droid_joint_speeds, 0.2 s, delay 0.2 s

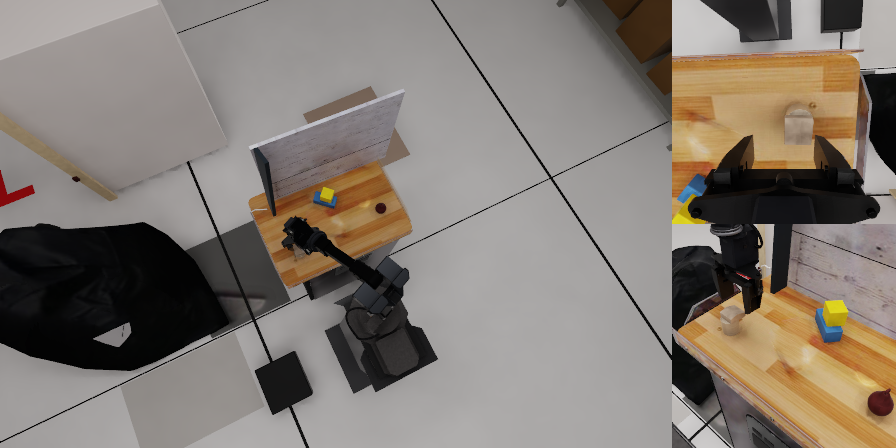R joints 22 3 29 -3 58 28, 258 100 74, -3 -2 -100, 5 100 -2, 56. Camera -10 154 1151, 24 -14 -96, -44 -90 2

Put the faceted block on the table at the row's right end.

[0.06, 0.01, 0.07, -0.01, -0.13, 0.08, 0.00]
